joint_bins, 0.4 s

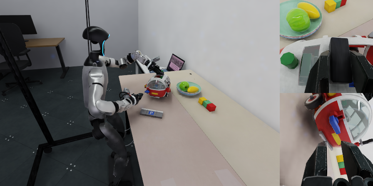R joints -2 -70 33 -28 -22 -3 -17, 256 -99 90, 77 62 -14, 33 -19 93, 18. L joints -74 36 -21 16 -61 64 1, 429 35 176, 68 -53 -50, -56 -82 12, 23. Camera 69 -845 587, 20 83 -53, 97 -23 0

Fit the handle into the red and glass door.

149 88 115 163 188 54 132 59 112 115 132 124 116 157 158 0
